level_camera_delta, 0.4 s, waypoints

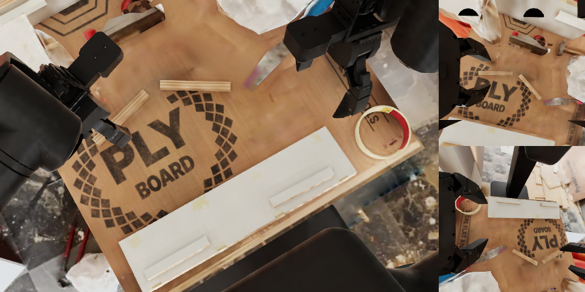R 168 892 243, -13 92 -36, -50 25 83, 100. L -198 940 212, 10 99 10, 72 0 -69, 72. Camera 1006, 0 99 17, 100 0 0

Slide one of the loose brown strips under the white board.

R496505447493476508485 L500545502495501505469
